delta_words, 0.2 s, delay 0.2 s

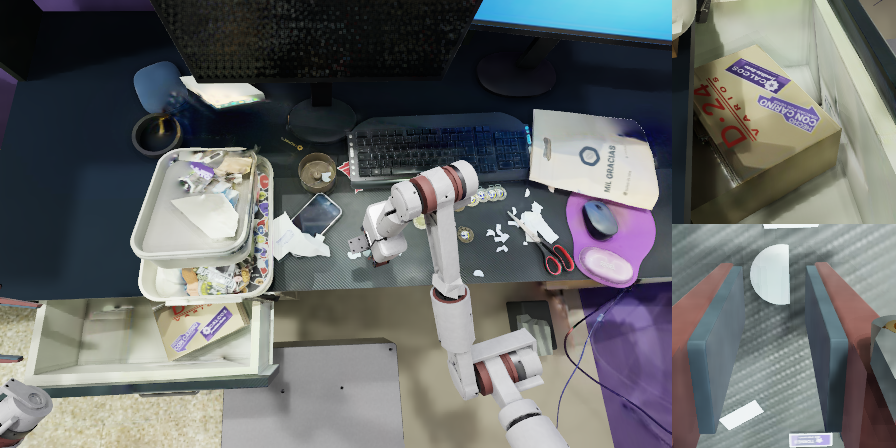R 96 674 120, 0 100 -1, -29 1 96, 21. L -500 586 -40, 91 39 -12, -13 1 -99, 78. Camera 704, 3 97 25, 100 -3 0

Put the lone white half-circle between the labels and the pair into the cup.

R down 7 near 1 tipaway 0 open 5 L right 0 tipaway 0 close 1
